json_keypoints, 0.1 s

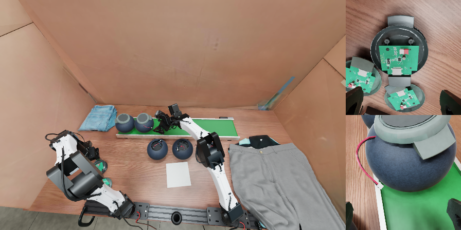R 469 158 124, 12 82 -56, 98 -20 -7, 94. L 201 492 117, -2 -2 -100, 49 -87 1, 75. Camera -46 13 850, 64 5 -76, 6 -100 -1
{"right": {"points": [454.3, 60.1, 192.0, 413.5, 169.3, 128.5, 524.6, 146.9, 120.2]}, "left": {"points": [202.8, 494.2, 236.6, 224.3, 451.1, 117.0, 177.8, 533.4, 116.4]}}

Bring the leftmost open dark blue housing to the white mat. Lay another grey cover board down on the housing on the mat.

{"right": {"points": [421.7, 64.9, 219.2, 408.6, 167.7, 148.4, 475.1, 139.7, 133.7]}, "left": {"points": [202.8, 494.3, 236.6, 224.1, 451.5, 117.0, 178.2, 533.2, 116.3]}}
